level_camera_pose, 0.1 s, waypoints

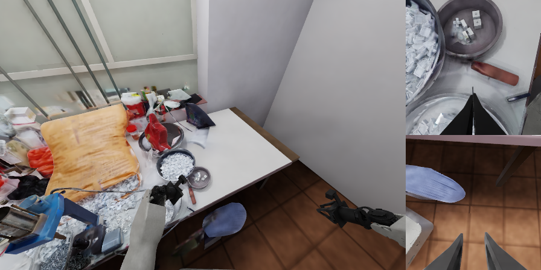R 597 722 227, -26 84 48, 88 -1 48, 30. L -133 742 328, 37 82 45, 69 9 -72, 1. Base. Camera 833, 0 67 74, 100 1 0
R649681307474584548588499548030 L467685332537582545569509428001 B500500500

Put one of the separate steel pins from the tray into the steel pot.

R649680307474584547587500549030 L475687338534583545570510429000
